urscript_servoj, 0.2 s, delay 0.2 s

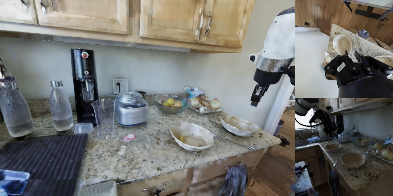R joints 0 -37 18 -163 -18 133 10, 361 23 241, 20 -39 -90, -24 87 -43, 34. Camera 89 679 398, 87 -39 -31, -39 -92 5
servoj([-0.0052, -0.6450, 0.3106, -2.8370, -0.3202, 2.3196, 0.1785])
rq_move(157)

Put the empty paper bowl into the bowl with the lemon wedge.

servoj([-0.1782, -0.4004, 0.4753, -2.8592, -0.6009, 2.5625, 0.3738])
